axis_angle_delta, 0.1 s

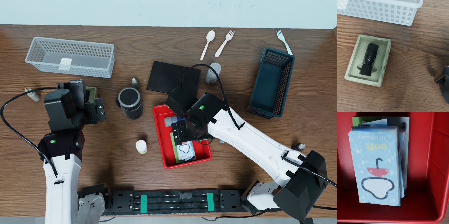R 202 -46 153, 4 1 -100, 18 -98 0, 83. L 293 297 211, 72 9 -68, 10 -100 -2, 92. Camera 4 45 891, 36 -2 -93, -1 -100 2

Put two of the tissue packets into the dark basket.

right position: -0.9 2.9 -1.1; rotation: 0.04 0.97 0.23 3.9; gripper: 8.2
left position: -2.2 -0.3 2.7; rotation: 0.04 -0.91 0.42 10.7; gripper: 9.2
